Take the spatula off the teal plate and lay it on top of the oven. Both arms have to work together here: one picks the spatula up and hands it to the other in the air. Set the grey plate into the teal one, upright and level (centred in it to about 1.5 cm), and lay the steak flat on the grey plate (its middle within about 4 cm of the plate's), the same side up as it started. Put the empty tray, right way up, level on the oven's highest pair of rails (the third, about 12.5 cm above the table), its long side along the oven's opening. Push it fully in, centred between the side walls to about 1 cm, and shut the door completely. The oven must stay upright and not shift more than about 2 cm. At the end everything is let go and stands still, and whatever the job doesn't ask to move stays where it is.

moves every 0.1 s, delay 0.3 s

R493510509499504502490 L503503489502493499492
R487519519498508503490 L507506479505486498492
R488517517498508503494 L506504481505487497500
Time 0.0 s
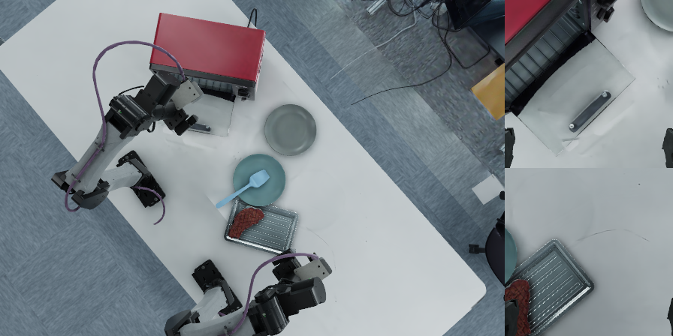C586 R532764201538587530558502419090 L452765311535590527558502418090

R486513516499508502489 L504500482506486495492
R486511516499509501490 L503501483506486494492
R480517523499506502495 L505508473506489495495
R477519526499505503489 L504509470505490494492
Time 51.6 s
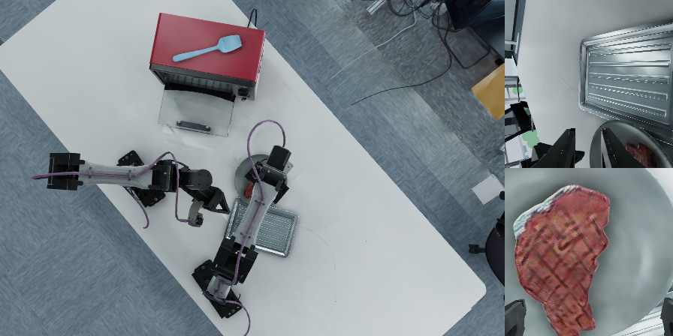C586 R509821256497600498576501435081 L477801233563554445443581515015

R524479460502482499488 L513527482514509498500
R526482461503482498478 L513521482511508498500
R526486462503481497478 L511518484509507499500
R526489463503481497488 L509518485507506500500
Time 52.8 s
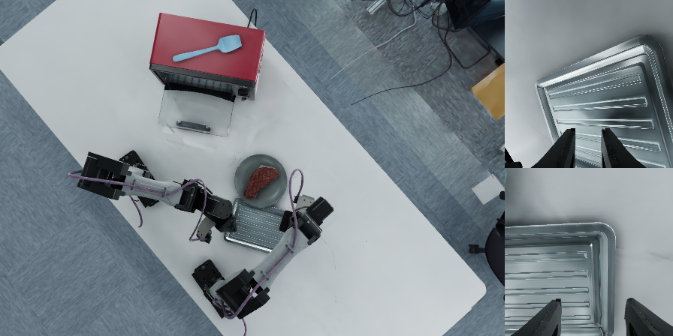C586 R531821223495600498595504470038 L481820219549569447447572545015

R505497496502499497500
R505498496502499497500
R505498495502500497500
R504500495
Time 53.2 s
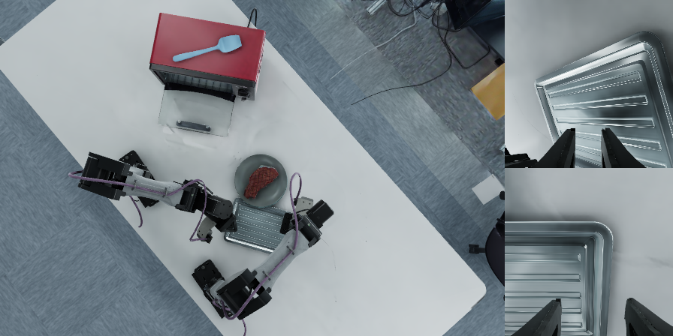C586 R531824222496600499596504474038 L482820220549569447447572545015

R504497496
R505494497
R505492498
R504492497
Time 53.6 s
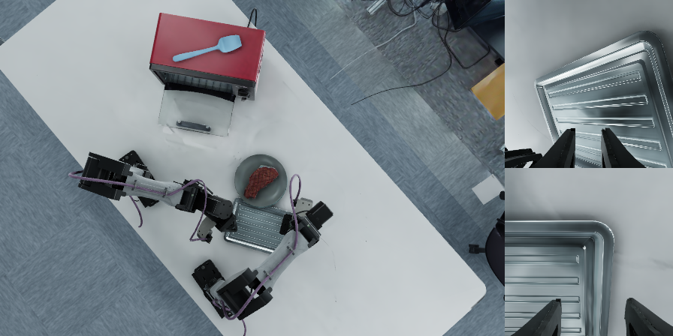C586 R531826221496600499596504474038 L482820220549570447447572545015

R503492497
R503492497
R503492497
R502493498
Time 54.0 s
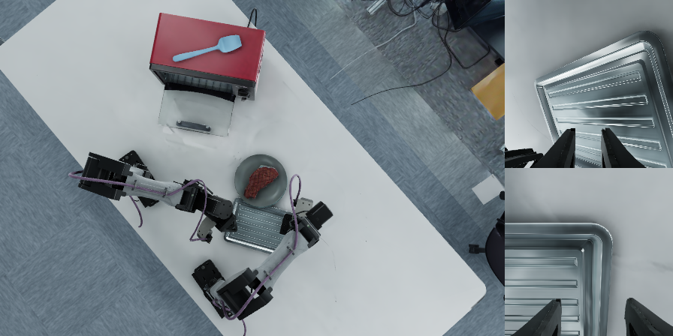C586 R532827221496600499596503474038 L482820220549570447447572545015

R501494499
R500497500
R499500499
hold
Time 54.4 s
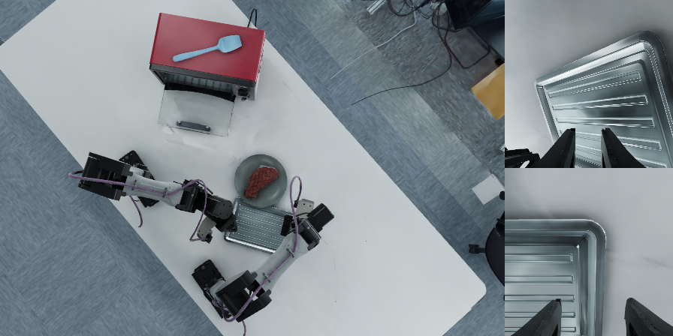C586 R533825221498600501596502474038 L482820220549570447447572545015

hold
R504514503500501500500
R509528506502502498500
R509528506
R507531504500502500500
R505529503
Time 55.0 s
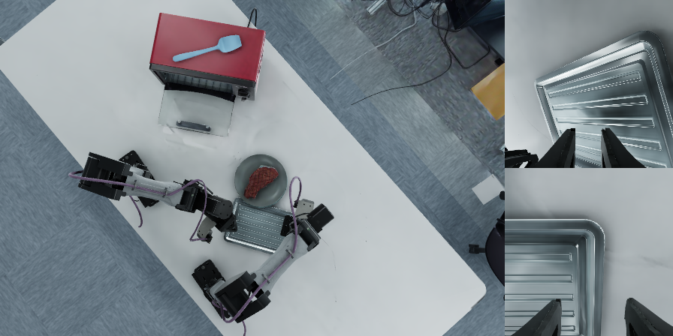C586 R533825221499600501597501474038 L482820220549570447447572545015

R503528501499501501500
R500527499
R500521499
R501515500499501502500
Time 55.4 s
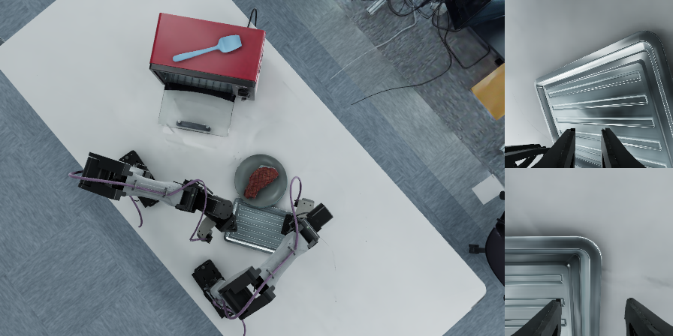C586 R534832221500600502596501474038 L482820220549570447447572545015

R501512500
R501511500
R501510501499501501462
R501510501499501501462
